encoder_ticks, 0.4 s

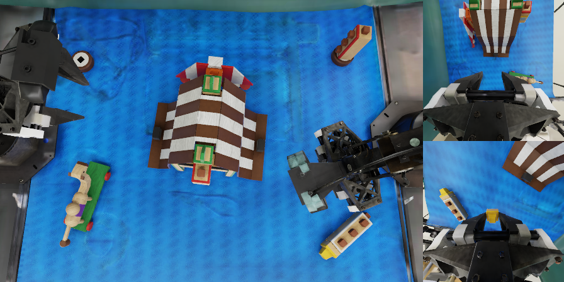R joints 18 -14 43 0 59 -4, -75 -227 96, -1 3 -100, 93 36 0, 30. L joints 6 -41 39 -1 66 12, 24 226 230, 3 -45 -89, -99 8 -8, 48. Camera -138 9 678, 20 0 -98, 1 -100 0
2252,1889,2539,2052,2725,2000,30,2120,1581,2491,2036,2795,2182,48

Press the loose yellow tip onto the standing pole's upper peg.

2110,1796,2578,2051,2762,1908,0,2120,1581,2491,2036,2795,2182,48
